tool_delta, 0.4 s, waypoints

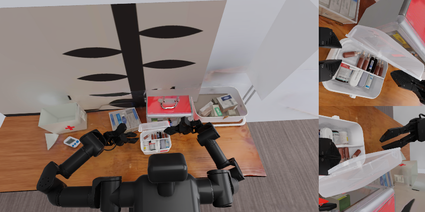R 40 1164 537, -85 53 4, 5 1 100, 0. L -171 1155 489, 57 74 35, 52 0 -85, 23. Camera 1339, -1 84 54, 100 1 0

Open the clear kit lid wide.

R500500500500500500500 L521560517490505516501
